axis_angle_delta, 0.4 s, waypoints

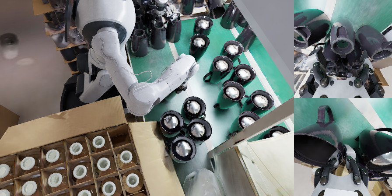R 358 -292 169, -2 3 -100, 71 -71 -4, 5. L 299 227 209, 0 -1 -100, -77 -64 1, 103. Camera 129 -823 1147, 4 45 -89, 100 -8 0

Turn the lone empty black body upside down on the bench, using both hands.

right position: 0.0 -0.1 -0.2; rotation: -0.46 0.56 -0.69 0.3; gripper: 0.0
left position: 0.0 0.1 0.0; rotation: 0.96 -0.20 -0.20 0.3; gripper: 10.4
